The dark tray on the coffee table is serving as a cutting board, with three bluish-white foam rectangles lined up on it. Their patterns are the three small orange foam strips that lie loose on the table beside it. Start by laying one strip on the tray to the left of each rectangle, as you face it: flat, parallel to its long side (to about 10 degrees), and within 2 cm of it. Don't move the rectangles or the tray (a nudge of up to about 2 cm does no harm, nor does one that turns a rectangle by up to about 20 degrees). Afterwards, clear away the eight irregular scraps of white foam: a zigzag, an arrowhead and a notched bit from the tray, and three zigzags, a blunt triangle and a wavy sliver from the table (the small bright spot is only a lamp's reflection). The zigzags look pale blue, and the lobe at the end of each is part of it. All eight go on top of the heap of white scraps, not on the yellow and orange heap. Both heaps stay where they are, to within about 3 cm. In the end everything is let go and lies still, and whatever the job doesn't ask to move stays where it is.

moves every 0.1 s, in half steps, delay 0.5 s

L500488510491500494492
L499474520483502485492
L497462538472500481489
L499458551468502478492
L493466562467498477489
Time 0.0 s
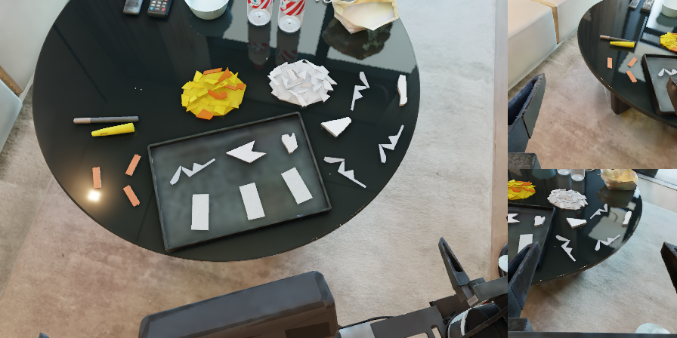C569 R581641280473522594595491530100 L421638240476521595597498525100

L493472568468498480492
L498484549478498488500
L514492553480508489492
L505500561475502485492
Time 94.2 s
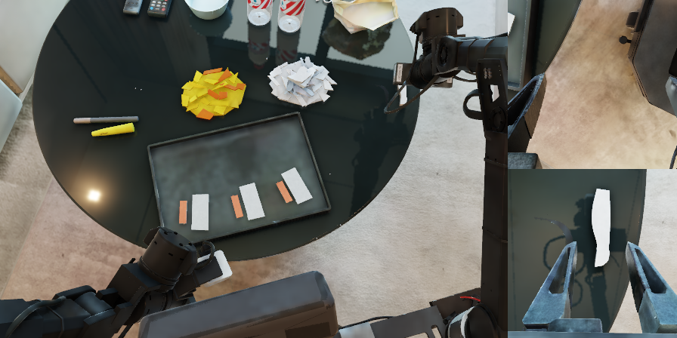C569 R588694374504592539600500490040 L477683263531594515543500410099

R499514506500500502460
R500508502500500502460
R500506500500500500475
R498506500500498500484
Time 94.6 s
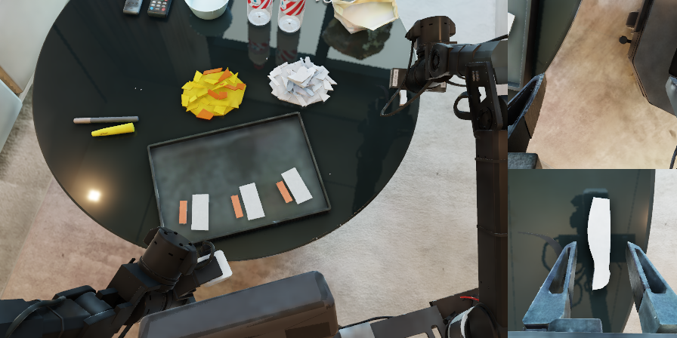C569 R589703377504592538599500490040 L477683263531594515543500410099

R499506498500498502484
R499506498498500501484
R499482498
R499460496
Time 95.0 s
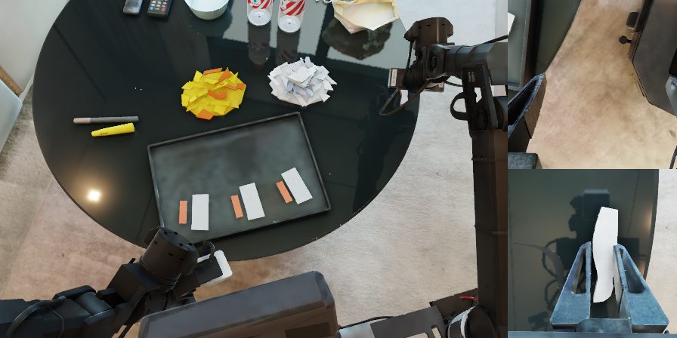C569 R589704378504592539599500489017 L477683263531594515543500410099

R498444500
R498434508
R498454510
R499480506
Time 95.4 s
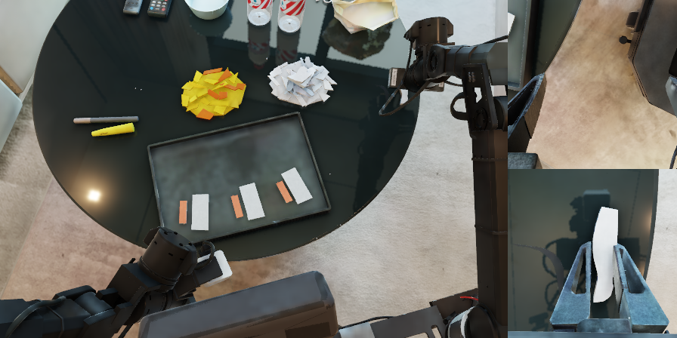C569 R590704378504592538599500489017 L477683263531594515543500410099

R500494502
hold
hold
R498496501
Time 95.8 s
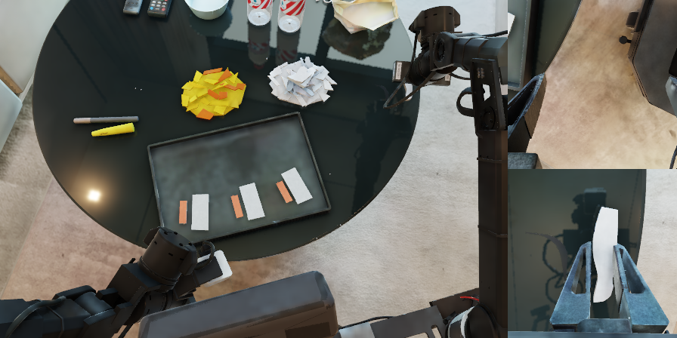C569 R589696377504593537599500489017 L477683263531594515543500410099

R498496501
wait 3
R482488499502496499490
R463474501504494499490
R441464504506492500490
R429464505506492500490
R435470502504494499490
R434474502504494499490
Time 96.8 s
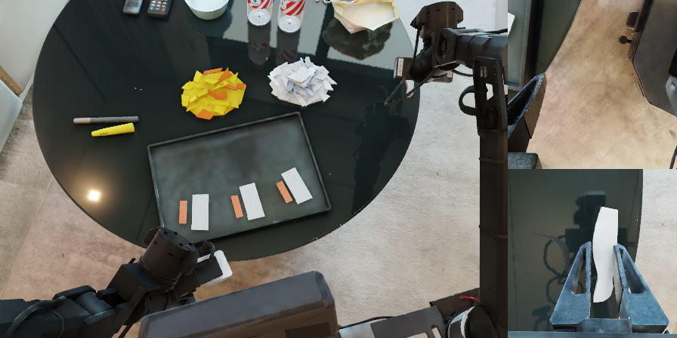C569 R589695377504592538599500489017 L477683263531594515543500410099

R431474505506494500490
R422476505506494500490
R420480505506494500490
R420484507506492500490
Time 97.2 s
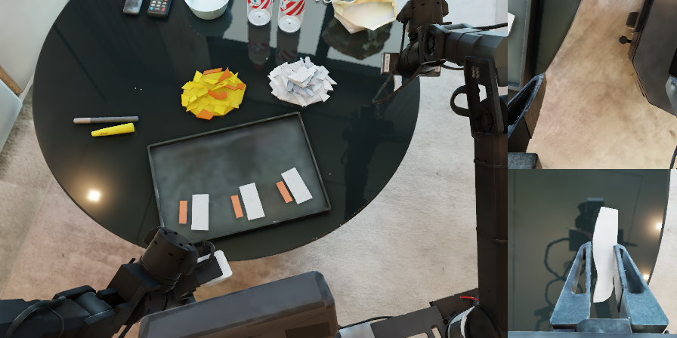C569 R579689378502591541600500494017 L477683263531594515543500410099

R422488505504494499490
R423496503504494499490
R421498503504492499490
R421500503504494501490
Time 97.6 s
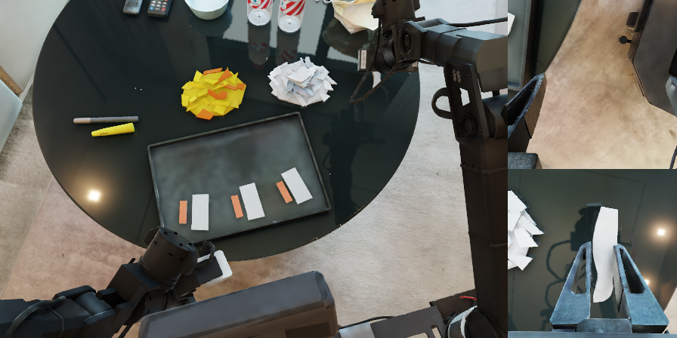C569 R566685378501590543600500497017 L477683263531594515543500410099

R420504505506494501490
R422512505506492500490
R435514502504494499490
R448522501504494499490
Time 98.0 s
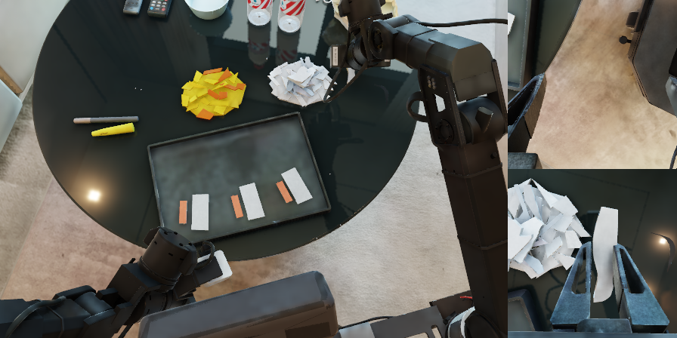C569 R551682379499589547600500502017 L477683263531594515543500410099

R454528503504494499490
R473530499
R486526499
R498514500500502500514
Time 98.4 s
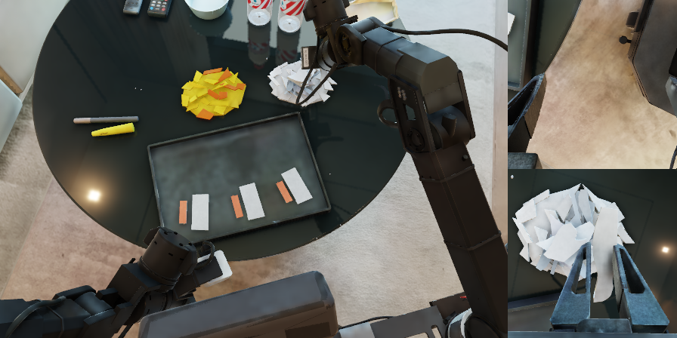C569 R537683380496587549600501507017 L477683263531594515543500410099

R500506500500502500514
R502502500500500500511
R500500500
R500480498
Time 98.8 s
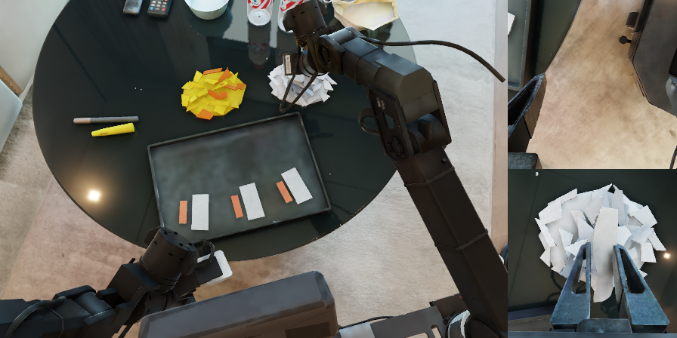C569 R529688380494586551599501510017 L477683263531594515543500410099

R500458498
R522444493502504500536
R546438491506506501536
R565444479502508500540
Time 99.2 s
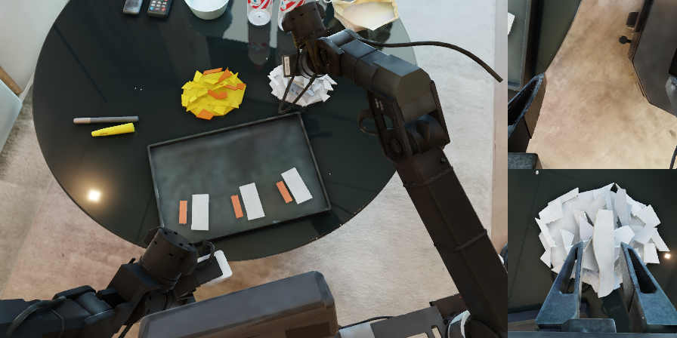C569 R529688380494586551600501510029 L477683263531594515543500410099

R572450475498510500539
R550450482500510500527
R530452489500508500511
R512472495
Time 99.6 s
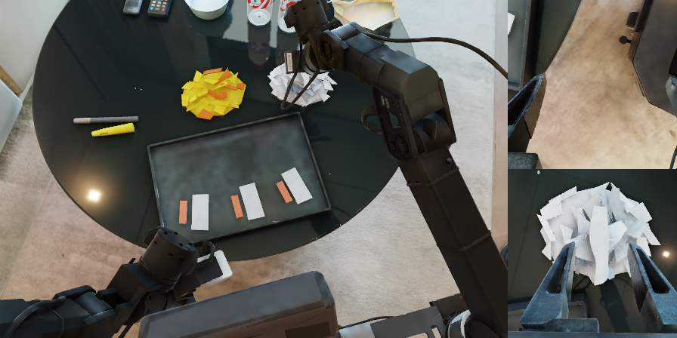C569 R532681379495586551600501509060 L477683263531594515543500410099

R504488499
R501496502
hold
hold
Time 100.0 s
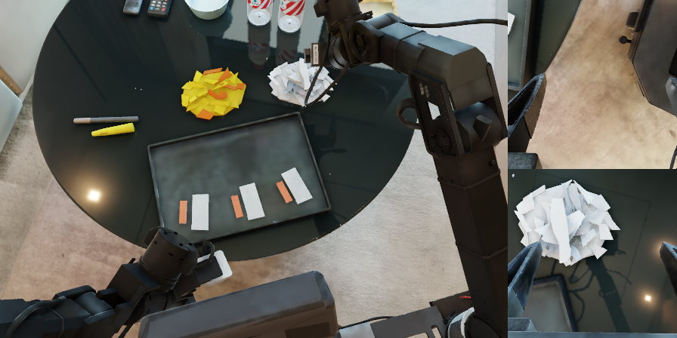C569 R542673375498586551600501503098 L477683263531594515543500410099

hold
hold
hold
hold
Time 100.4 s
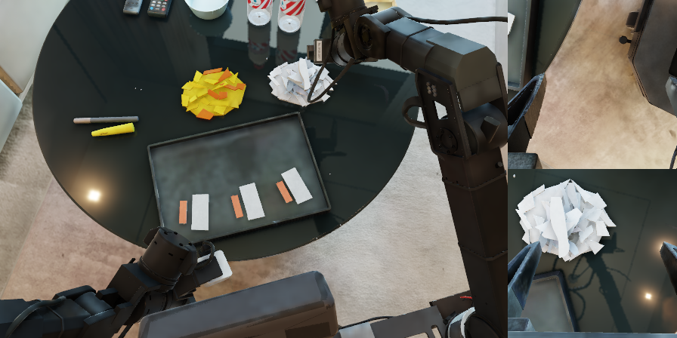C569 R543670375498586550600501503099 L477683263531594515543500410099

hold
hold
hold
hold
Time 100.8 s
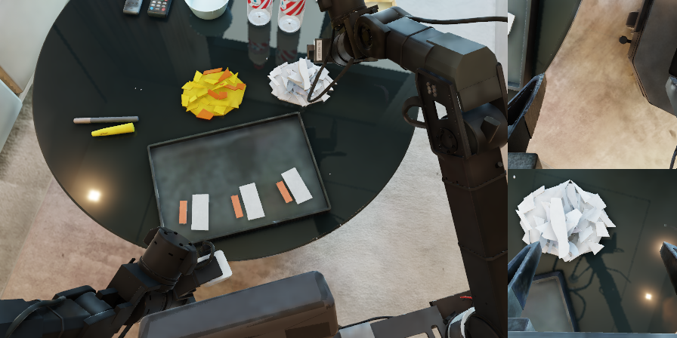C569 R543670375498586551600501502099 L477683263531594515543500410099

hold
hold
hold
hold
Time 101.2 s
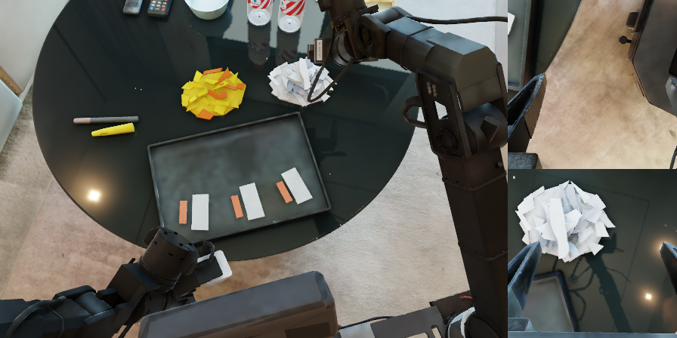C569 R543670375499586551600500502099 L477683263531594515543500410099

done
